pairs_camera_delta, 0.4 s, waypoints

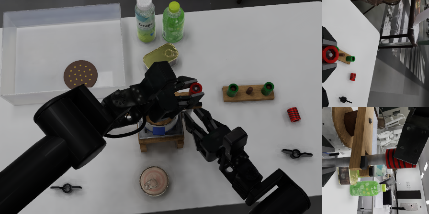R 81 20 966, -56 -71 43, 83 -50 25, 24. L 73 -37 858, 80 -22 55, 43 85 -29, 28. Camera 1034, 0 -33 -94

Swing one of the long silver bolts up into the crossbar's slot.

R: position x=+18 y=+20 z=-12 rotation rx=+0.0 ry=+0.0 rz=+0.2 grip=-1 | L: position x=-7 y=+8 z=+21 rotation rx=-0.5 ry=+0.6 rz=-0.8 grip=-15
